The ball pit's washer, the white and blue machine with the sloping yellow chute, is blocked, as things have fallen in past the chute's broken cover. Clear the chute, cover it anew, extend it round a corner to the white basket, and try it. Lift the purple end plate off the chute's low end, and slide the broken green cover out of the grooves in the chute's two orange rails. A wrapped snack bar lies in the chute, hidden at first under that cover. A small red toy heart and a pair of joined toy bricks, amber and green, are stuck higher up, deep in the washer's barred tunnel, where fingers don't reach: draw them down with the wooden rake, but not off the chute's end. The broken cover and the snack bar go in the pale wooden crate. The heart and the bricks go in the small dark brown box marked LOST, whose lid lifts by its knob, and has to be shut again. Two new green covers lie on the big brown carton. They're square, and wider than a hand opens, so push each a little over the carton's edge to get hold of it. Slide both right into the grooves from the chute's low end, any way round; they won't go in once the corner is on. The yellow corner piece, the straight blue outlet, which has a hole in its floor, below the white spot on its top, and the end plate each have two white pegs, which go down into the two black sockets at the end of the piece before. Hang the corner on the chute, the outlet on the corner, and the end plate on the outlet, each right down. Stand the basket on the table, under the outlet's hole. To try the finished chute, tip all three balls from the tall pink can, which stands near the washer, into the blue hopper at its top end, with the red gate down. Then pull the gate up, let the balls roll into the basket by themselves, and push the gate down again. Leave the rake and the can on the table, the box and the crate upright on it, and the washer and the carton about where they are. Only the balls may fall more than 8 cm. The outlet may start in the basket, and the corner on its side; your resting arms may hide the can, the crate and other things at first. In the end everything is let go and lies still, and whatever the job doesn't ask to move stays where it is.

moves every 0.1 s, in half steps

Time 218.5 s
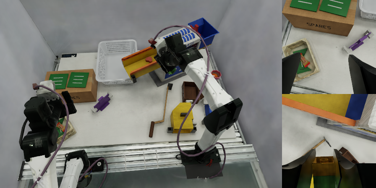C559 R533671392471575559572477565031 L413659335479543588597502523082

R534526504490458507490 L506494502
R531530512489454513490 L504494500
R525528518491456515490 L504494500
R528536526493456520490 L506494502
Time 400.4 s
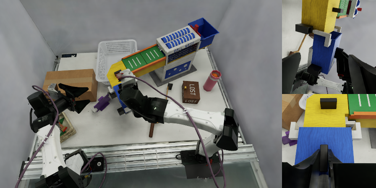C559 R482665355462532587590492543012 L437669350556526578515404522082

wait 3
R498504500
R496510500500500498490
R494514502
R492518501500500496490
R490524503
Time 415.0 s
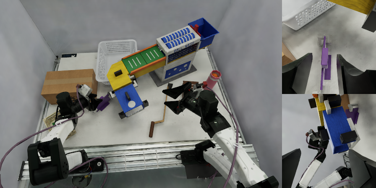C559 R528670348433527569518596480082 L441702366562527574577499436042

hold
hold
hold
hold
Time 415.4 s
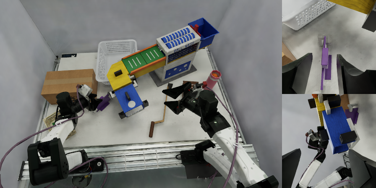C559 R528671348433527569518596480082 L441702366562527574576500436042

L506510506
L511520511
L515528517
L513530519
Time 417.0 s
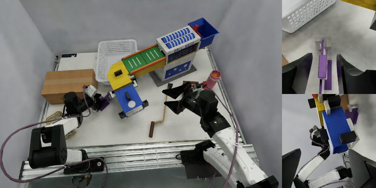C559 R528671348433527569519596481082 L445709370563526573575502434042

L498506502
L498506502
L498506502
L498506502
L498506500
L498504500
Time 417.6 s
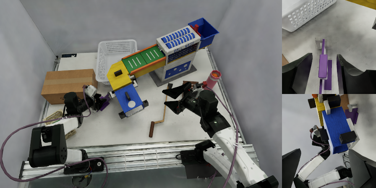C559 R528671348433527569519596481082 L445710370562527573576501435042

hold
hold
hold
L500500500500500500460
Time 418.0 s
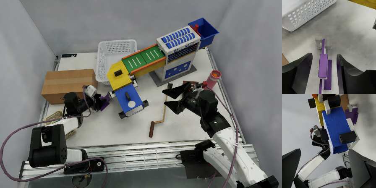C559 R528671348433527569519596481082 L445710370562526574576501435036

L500500500500500500460
L500500500500500500470
L500500500500500500489
L500500500500500500489
L500500500500500500489
L498480498
L494458494
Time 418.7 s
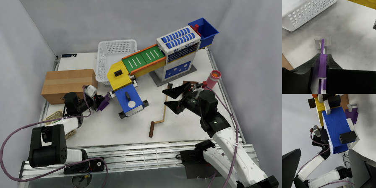C559 R528671348433527569519596481082 L445710370562527574576500435012

L493434484
L492410473
L485390459500500500490
L476384442498498500490
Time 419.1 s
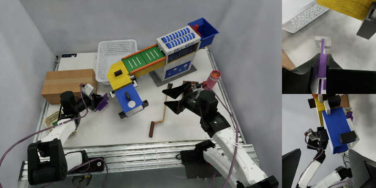C559 R528671348433527569519596481082 L444700366561527574577500437012

L475392422490498497490
L480404407484500497490
L495414395478502495490
L505420390477504491490
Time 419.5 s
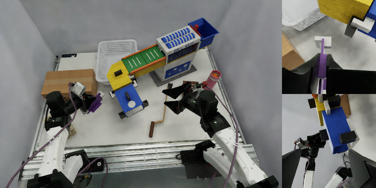C559 R528671348433527569519596481082 L440684355558529577580498440012

L523422387477508489490
L535420388479510487490
L551416393483516487490
L561412398485520485490
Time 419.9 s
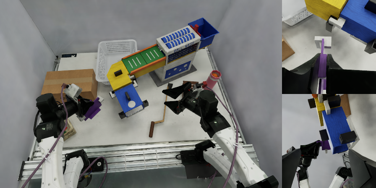C559 R528671348433527569519596481082 L442672342559532574579491440012

L570410402489526487490
L580410405491530487490
L594414414497536490490
L597418422503538492490
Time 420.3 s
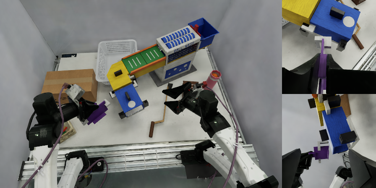C559 R528671348433527569519596481082 L455659331572531562568488428012

L596438446510534495490
L588454473516526499490
L558464496518512499490
L557472514526504498490
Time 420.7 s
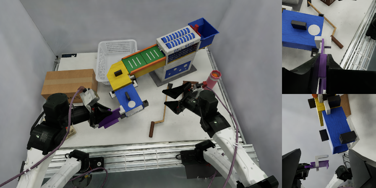C559 R528671348433527569519596481082 L470655323584529547551491414012

L559482524530500494490
L561490524530502494490
L569490520531502488490
L569480524533498484490
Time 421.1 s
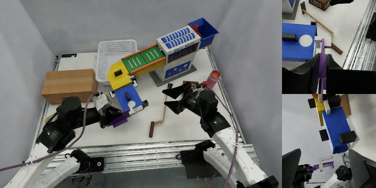C559 R528671348433527569519596481082 L480659323587525543545498411012

L569480522531498482490
L562478526529498480490
L546472535525494480490
L536470538523492479490
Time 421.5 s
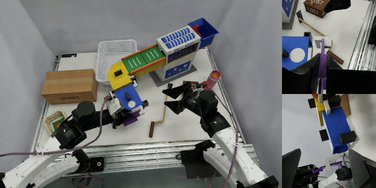C559 R528671348433527569519596481082 L490664325589520542542503409012

L530464528521496479490
L527460520521498481490
L517462513517498483490
L509464517515498487490
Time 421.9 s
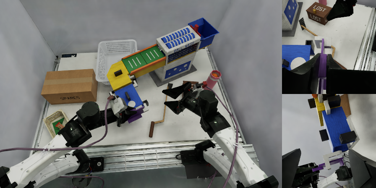C559 R528671348433527569519596481082 L494663327589514543543506410012

L503468520513498489490
L500470524511498491490
L498476526511498491490
L496476526510498493490
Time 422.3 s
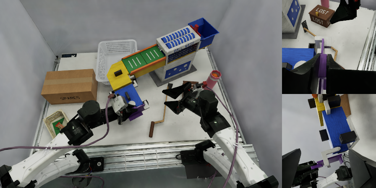C559 R528671348433527569519596481082 L495663329589512544544506410012

L497474516510500493490
L499472508508502493490
L498472504508502493490
L498472504508502493490
